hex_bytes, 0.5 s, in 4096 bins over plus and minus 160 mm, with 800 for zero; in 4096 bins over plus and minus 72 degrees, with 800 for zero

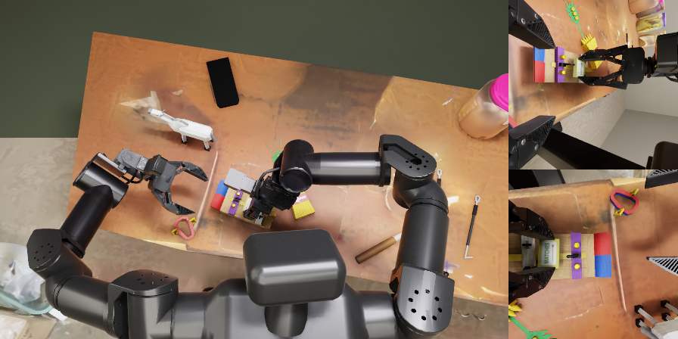R 2 1239 309, -25 96 10, 37 0 93, 44. L -137 1186 317, 81 50 -29, -34 0 -94, 99. Camera 1315, 1 95 32, 100 -1 0

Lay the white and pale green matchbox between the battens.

8337CA8468177FD7D49E0800800800800800800085
